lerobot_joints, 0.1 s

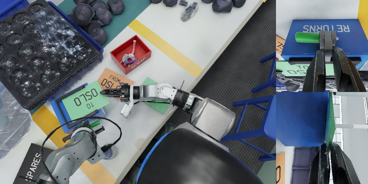R joints -3 -20 9 -5 -74 -26 -6, 313 -71 93, 81 59 2, -3 1 100, 3. L joints -96 60 -89 -21 39 -34 -54, 283 56 98, 40 -18 -90, 42 91 0, 8. Camera 102 10 690, 18 -25 -95, -82 -57 0
{"right_j1.pos": -3.0, "right_j2.pos": -19.7, "right_j3.pos": 8.6, "right_j4.pos": -5.1, "right_j5.pos": -73.7, "right_j6.pos": -26.1, "right_j7.pos": -6.3, "right_grip.pos": 3, "left_j1.pos": -95.9, "left_j2.pos": 60.5, "left_j3.pos": -88.6, "left_j4.pos": -20.5, "left_j5.pos": 38.8, "left_j6.pos": -33.8, "left_j7.pos": -54.1, "left_grip.pos": 10}

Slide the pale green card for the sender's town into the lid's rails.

{"right_j1.pos": -4.1, "right_j2.pos": -18.3, "right_j3.pos": 9.6, "right_j4.pos": -4.8, "right_j5.pos": -74.6, "right_j6.pos": -25.3, "right_j7.pos": -5.4, "right_grip.pos": 0, "left_j1.pos": -95.9, "left_j2.pos": 60.5, "left_j3.pos": -88.6, "left_j4.pos": -20.5, "left_j5.pos": 38.8, "left_j6.pos": -33.8, "left_j7.pos": -54.1, "left_grip.pos": 0}
